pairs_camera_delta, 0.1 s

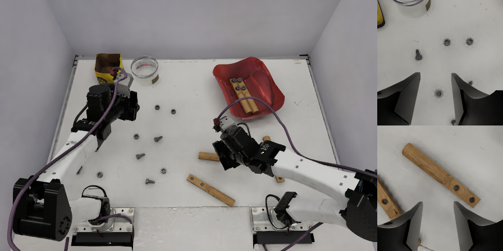R 138 116 938, -29 -4 96, 86 -46 24, 46. L -207 -74 948, 31 -48 82, 94 30 -18, 48. Camera 978, 0 -49 -87

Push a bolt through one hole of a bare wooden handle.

R: position x=-41 y=+17 z=-6 rotation rx=-3.9 ry=-1.7 rz=-11.1 grip=+1 | L: position x=+25 y=+34 z=+24 rotation rx=-3.7 ry=+2.4 rz=+12.5 grip=+1
